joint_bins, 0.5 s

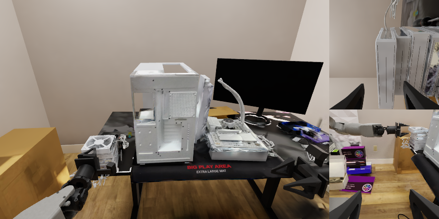R joints -19 -64 19 93 -59 -5 79, 528 -300 184, 0 99 -11, 100 0 -1, 59. L joints 18 54 -29 -105 -36 33 2, 704 350 145, 100 6 2, 2 0 -100, 50. Torso joints -486. Base. Camera 146 59 572, 93 0 -38, -1 -100 0

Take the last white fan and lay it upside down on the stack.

128 128 128 128 128 128 128 171 122 130 135 121 126 131 134 142 128 128 128 128
